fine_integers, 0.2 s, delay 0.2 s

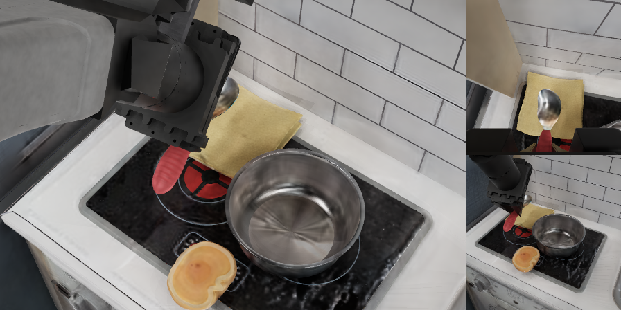R 401 104 57, 59 11 -80, 19 -98 0, 17. Camera 102 -170 596, 46 34 -82, 60 -80 0
40114,10437,5672,-29147,-2754,-9668,1678

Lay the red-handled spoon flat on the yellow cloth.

43349,10320,3552,-29863,-1256,-9107,296
